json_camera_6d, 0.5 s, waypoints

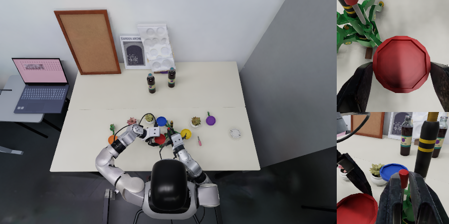R 6 97 927, -44 -77 47, 89 -41 18, 10. L -54 149 957, 69 35 63, -4 89 -45, 61. Camera 1030, 1 -44 -90
{"right": {"position": [0.006, 0.097, 0.927], "rotation": [-0.049, -0.499, -0.865, 0.895, -0.407, 0.183], "gripper": 0.010}, "left": {"position": [-0.054, 0.149, 0.957], "rotation": [0.723, -0.288, -0.628, -0.040, 0.890, -0.454], "gripper": 0.061}}

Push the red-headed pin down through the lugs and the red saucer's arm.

{"right": {"position": [0.006, 0.099, 0.931], "rotation": [-0.048, -0.499, -0.865, 0.893, -0.409, 0.186], "gripper": 0.000}, "left": {"position": [-0.054, 0.149, 0.957], "rotation": [0.723, -0.288, -0.628, -0.039, 0.890, -0.454], "gripper": 0.021}}
